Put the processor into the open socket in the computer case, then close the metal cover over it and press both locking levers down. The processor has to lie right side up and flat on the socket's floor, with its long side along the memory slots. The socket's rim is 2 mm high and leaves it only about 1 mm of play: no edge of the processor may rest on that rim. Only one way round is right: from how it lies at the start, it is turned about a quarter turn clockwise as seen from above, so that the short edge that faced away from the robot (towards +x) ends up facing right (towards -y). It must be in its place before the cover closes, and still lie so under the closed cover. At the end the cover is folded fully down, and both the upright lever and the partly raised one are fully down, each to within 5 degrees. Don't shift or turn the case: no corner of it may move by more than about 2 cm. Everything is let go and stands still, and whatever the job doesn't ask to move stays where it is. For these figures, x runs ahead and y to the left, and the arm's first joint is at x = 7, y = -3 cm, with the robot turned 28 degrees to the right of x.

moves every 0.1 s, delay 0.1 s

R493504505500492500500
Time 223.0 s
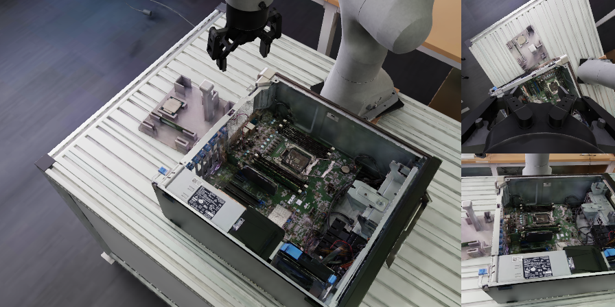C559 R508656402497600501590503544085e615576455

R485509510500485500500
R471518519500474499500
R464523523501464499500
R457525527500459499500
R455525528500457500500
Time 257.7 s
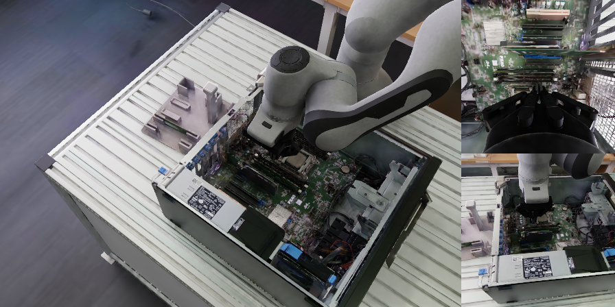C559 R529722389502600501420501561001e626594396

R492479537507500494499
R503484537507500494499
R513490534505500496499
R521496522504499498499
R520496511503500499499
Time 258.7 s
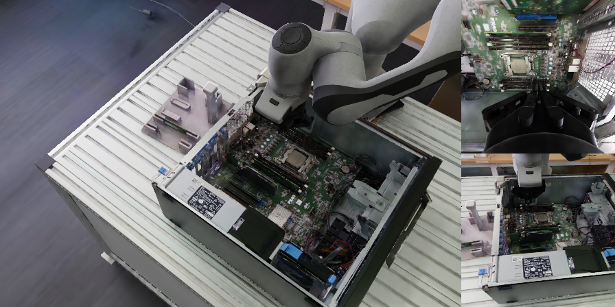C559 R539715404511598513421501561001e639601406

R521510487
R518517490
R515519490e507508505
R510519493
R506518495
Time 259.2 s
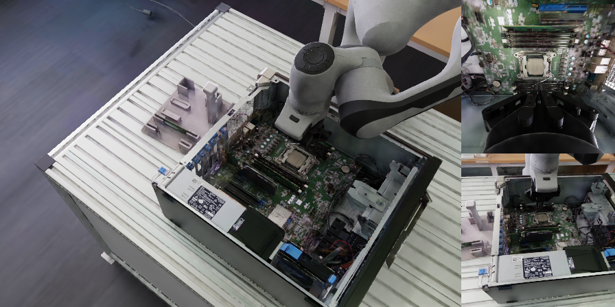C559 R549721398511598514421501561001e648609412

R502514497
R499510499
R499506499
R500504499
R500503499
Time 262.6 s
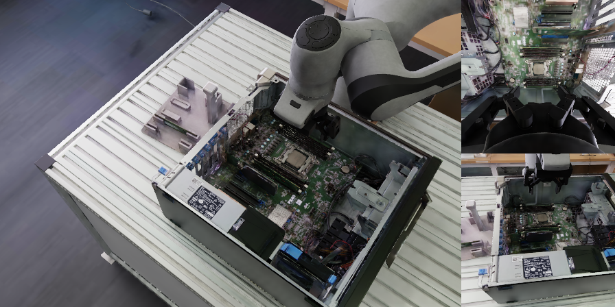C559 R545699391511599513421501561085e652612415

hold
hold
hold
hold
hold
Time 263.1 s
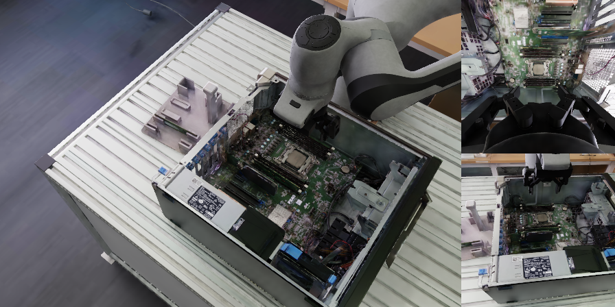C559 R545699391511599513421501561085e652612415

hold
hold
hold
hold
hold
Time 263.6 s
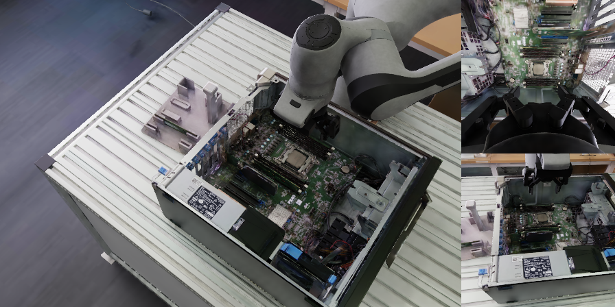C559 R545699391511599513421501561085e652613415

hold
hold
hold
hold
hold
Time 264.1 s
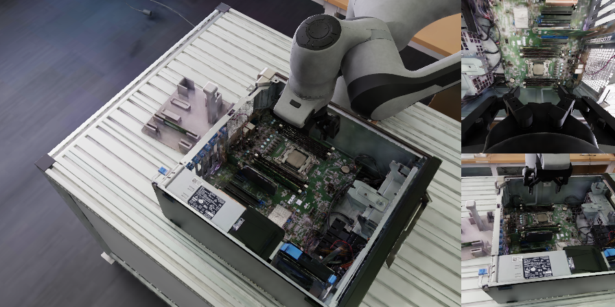C559 R545699391511599513421501561085e652613415

done
